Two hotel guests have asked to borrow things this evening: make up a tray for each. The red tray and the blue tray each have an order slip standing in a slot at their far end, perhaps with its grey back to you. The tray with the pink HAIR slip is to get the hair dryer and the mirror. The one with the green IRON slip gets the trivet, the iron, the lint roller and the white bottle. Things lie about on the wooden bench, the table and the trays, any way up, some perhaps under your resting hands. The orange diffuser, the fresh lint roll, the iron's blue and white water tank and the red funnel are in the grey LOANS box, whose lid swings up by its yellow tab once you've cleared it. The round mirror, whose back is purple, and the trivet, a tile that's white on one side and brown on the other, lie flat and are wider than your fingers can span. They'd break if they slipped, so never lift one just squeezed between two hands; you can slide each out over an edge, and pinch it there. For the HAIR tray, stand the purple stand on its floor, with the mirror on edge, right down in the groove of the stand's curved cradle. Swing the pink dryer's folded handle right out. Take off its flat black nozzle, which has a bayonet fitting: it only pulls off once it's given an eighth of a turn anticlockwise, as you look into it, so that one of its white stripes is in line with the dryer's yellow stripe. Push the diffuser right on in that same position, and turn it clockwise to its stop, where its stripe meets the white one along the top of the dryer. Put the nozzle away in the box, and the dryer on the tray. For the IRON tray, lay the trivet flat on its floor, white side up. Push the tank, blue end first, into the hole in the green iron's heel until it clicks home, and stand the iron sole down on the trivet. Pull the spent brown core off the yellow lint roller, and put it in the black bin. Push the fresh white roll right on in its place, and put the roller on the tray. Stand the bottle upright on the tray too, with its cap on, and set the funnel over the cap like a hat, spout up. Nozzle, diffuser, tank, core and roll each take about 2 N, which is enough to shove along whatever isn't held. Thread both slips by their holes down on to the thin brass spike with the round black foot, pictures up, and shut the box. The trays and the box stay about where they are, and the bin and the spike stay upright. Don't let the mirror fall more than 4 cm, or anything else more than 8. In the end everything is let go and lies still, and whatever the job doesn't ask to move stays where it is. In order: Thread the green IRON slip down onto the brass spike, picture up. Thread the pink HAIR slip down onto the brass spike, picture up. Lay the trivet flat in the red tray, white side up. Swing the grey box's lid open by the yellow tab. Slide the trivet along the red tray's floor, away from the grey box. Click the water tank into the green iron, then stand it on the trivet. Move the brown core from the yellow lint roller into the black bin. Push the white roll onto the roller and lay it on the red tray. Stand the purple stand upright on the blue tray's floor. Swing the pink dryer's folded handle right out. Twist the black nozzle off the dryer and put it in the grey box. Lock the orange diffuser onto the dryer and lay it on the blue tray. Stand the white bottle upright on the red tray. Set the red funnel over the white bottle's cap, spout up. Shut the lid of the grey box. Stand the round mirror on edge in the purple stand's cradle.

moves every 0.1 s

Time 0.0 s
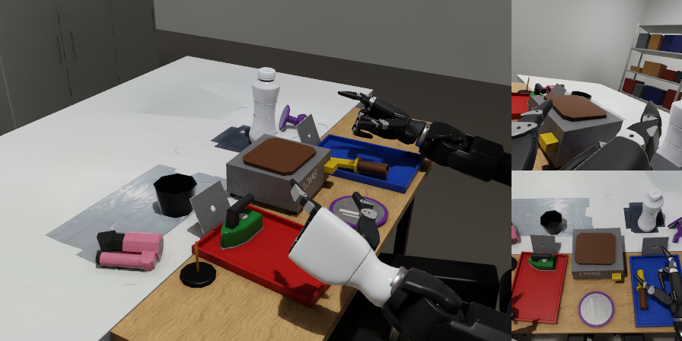C528 R552604514409481464469474592095e656632485 L528598419496472596407467486088e608626356

R497501509499496494474 L489503506494503496487
R493501518498492489474 L479507512488507493487
R492499525499489487491 L473506515485509493495
R491495527501488487500 L470504516484509494500
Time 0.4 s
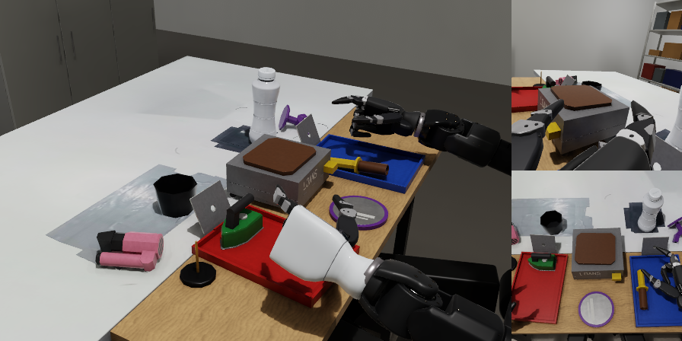C528 R550607519412492454455486588069e656630495 L521602423502487599403476498077e598624352

R492495523502491490490 L475502514487507496487
R493494520502493493490 L480500511490505498487
R493497516501493494487 L476503513488505498495
R492498515501493493491 L470507516484505497500
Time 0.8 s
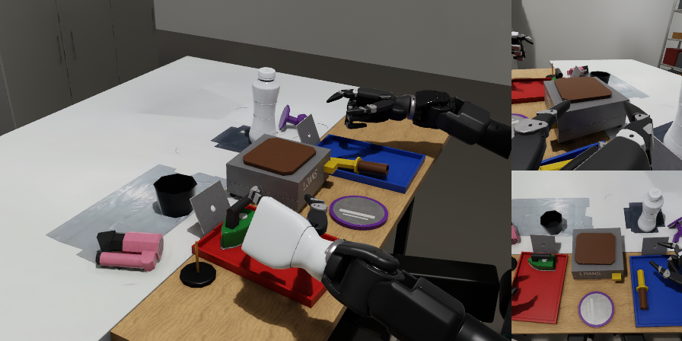C528 R548607525417502444444492582054e654626509 L512605428509504600402483509064e583621350

R494498512501496496500 L477501511489504499500
R493498516501493494500 L484497508493503501487
R490502519499489489500 L487501507493502500487
R489501524500491489480 L479506511487503498495
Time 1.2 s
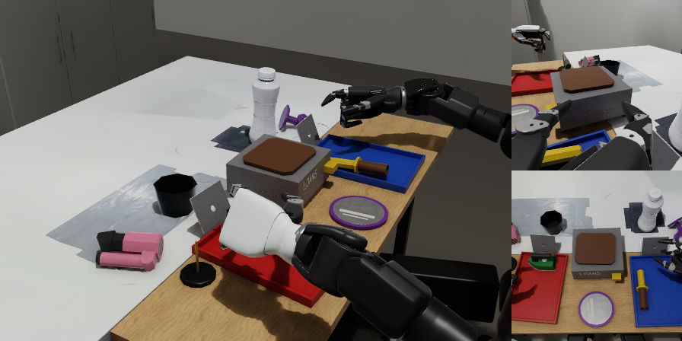C528 R546609530425510435434501575046e650621519 L505607431513517598402486515051e571616350

R490496522502493492480 L473505514483506498500
R490499519501492491486e486473536 L471501514483506499488
R488501521500491489493e482468537 L471498513484506500488
R487503528501490487500 L473499513485506499487
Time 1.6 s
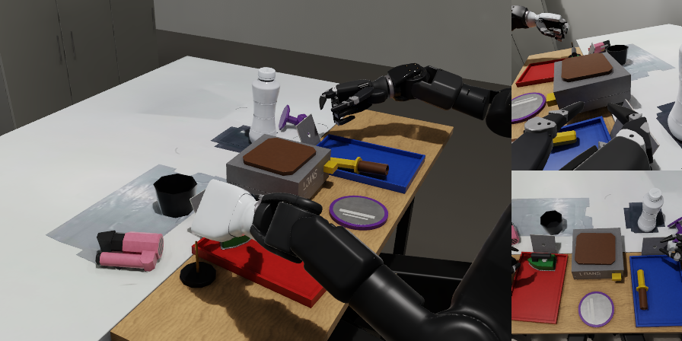C528 R543613536437519425426513566024e644611532 L496610437522538590404494526037e555607353

R485501531500490487500 L473499513484506499492
R482500531500489488500 L473500514483505498500
R480499530500489489500 L472499515483505497500
R483492521501494494500 L474499514485505496494
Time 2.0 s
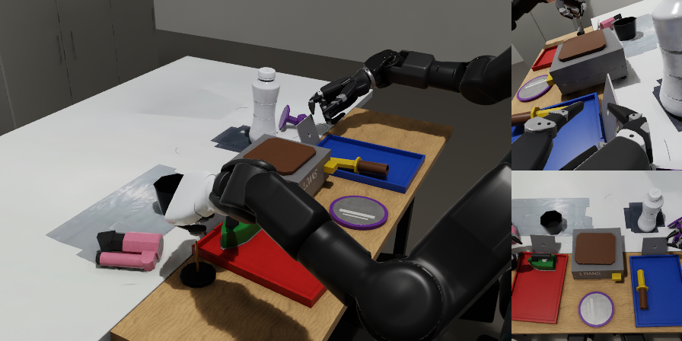C528 R539618546452528417422529555024e631597541 L488614441532556576406507534030e540597360

R487486510 L476498513487504497494
R493488501 L477500513487503496500
R498496499 L479501514488503495500
L481500514491502496500
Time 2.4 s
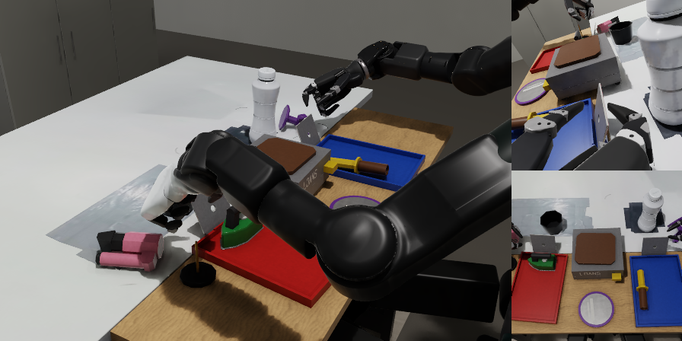C528 R537614548453528417421528554024e627593543 L479616444538567564408520535025e531587370

Re502495504 L490497511496502498500
Re502494505 L493498509496502498500
R500500503 L492502507495502498500
R499497503 L492503508495501497500
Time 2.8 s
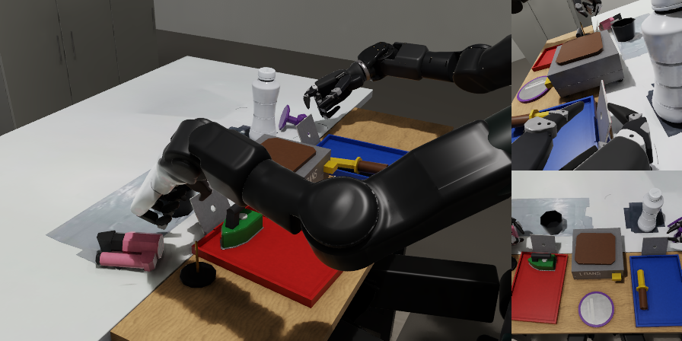C528 R537615547454529416421529553024e628592543 L476617446542569559410525535025e527583378

R499498500 L494500508496501498500
L494500507496501498500
L495501507496501498500
L495502507496501498500
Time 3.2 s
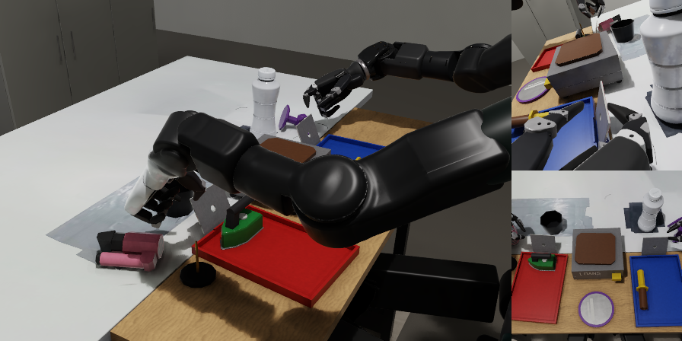C528 R537615547454529416421528554024e628592544 L473618448544571554411530533025e525579383

L496501506497501499500
L498499504
L500499503
hold
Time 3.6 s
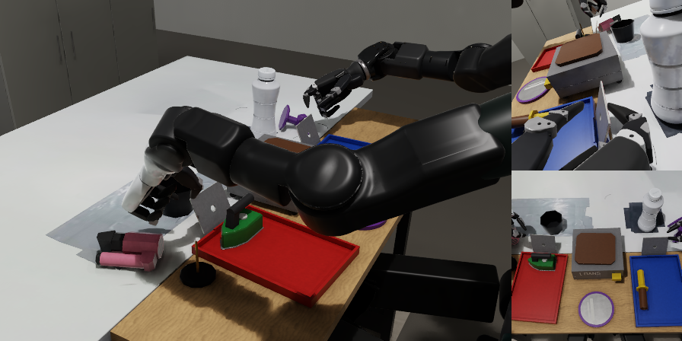C528 R537615547454529416421528554024e628592544 L472618449545572553411531533025e524578386

hold
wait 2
R497509497 L506508505
R495519495 L511516510500500499500
R496523493 L513519512
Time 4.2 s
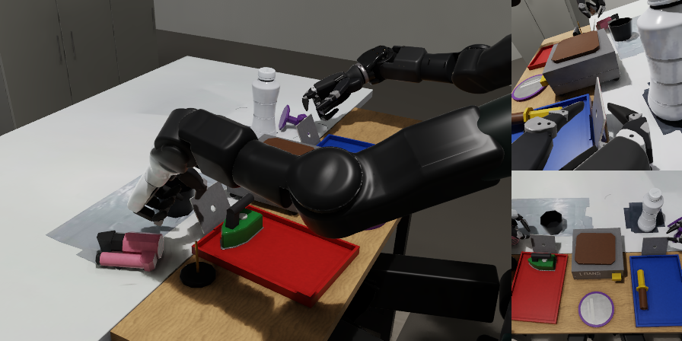C528 R536618547453529417421527554024e627592543 L474621452545572553411531534025e525580387

R496522491 L512520511
R497516493 L508515508
R498512495 L506511505
R499506497500499500494 L502506502500500500494
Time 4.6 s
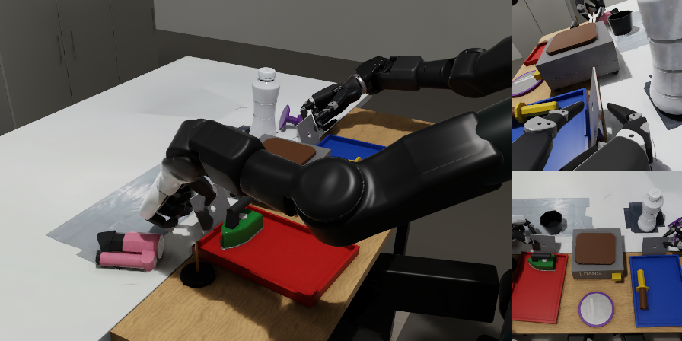C528 R536624546453528416421528554023e624594541 L478625454546571553412532534024e526583389

R499503498500499500494 L500503500500500500494
R499501498500500500490 L499501500500500500489
R499501497500500500491 L499500500500499500491
R501502498500499499494 L500500500500499500494
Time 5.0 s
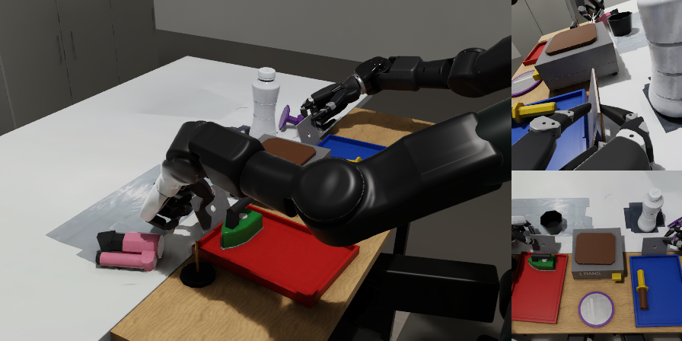C528 R535623546453528416420527554004e624593540 L478626454546571552412532534005e527583389

R501503499 L500501500500500500495
R500502499
R501502498
R501502498
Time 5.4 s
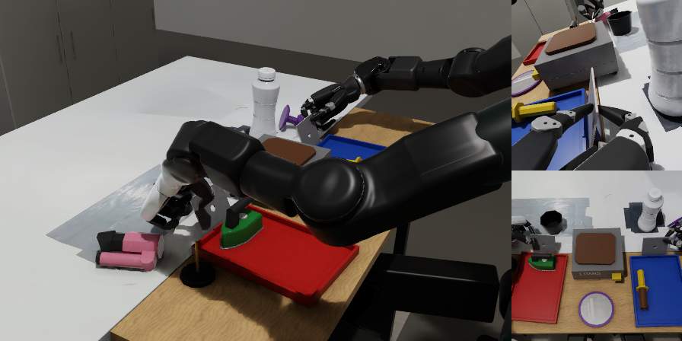C528 R535624546453529417420527554001e624593540 L478626454546571552412532534002e527583389

R500499500 L498497500500499500504
R499495501 L497494501
R496485502 L493484502
R493477504 L490474504
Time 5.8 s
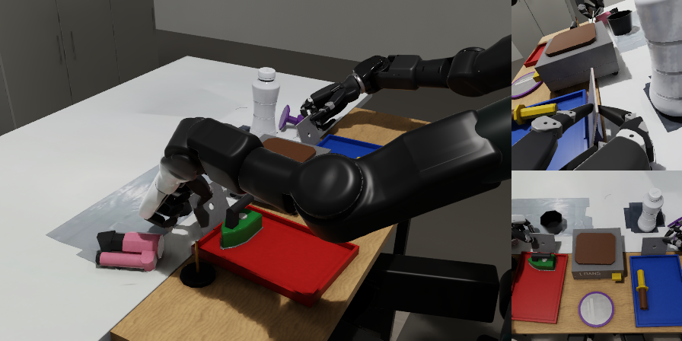C528 R534622546454529416421529554001e623592541 L477624455546571552412533533002e526583389

R492466505 L492468498501495507500
R492460506500500502500 L497469491502491512500
R496457504 L502479481502490513500e530558509
R499455503 L511490483507488509500
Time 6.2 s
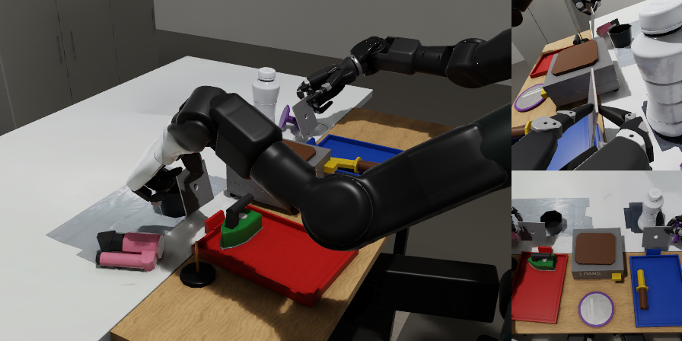C528 R532610546454529416421530553001e623588543 L472611450525579555404515522002e530590390

R500464503 L515498492507492505500
R500479504 L515499492505492507500
R500491502e505492507 L511495486501490512500
R501496501e505494506 L512493489502490515500
